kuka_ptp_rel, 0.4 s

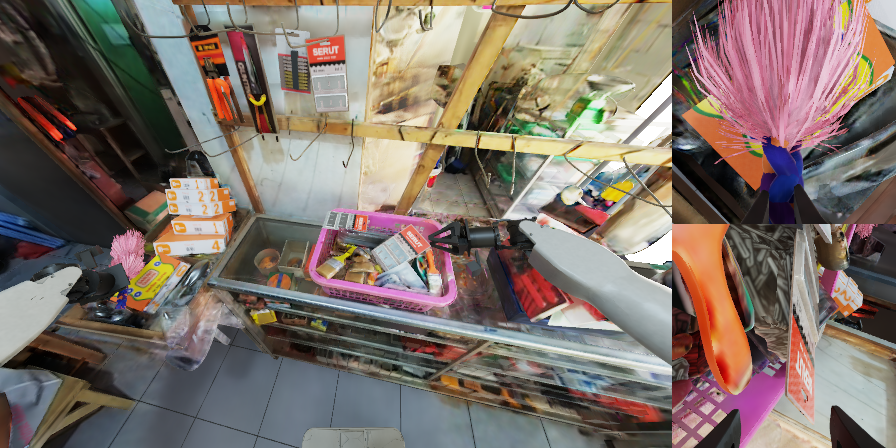R joints -24 -62 35 99 55 53 -2, 567 -221 188, 24 89 -39, -14 43 89, 43. L joints -37 72 24 -95 107 35 -40, 481 707 107, 45 32 -83, 57 -82 0, 12. Torso joints -42. Base. Head 0 46. Camera 158 61 678, 70 1 -71, 0 -100 -1

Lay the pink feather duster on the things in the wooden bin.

R: PTP_REL {A1 -4.50, A2 -1.98, A3 5.72, A4 -0.42, A5 6.43, A6 -1.97, A7 -6.50}
R: GRIP(43.7)
L: PTP_REL {A1 0.21, A2 0.71, A3 -1.31, A4 2.23, A5 0.65, A6 0.49, A7 1.12}
L: GRIP(0.1)
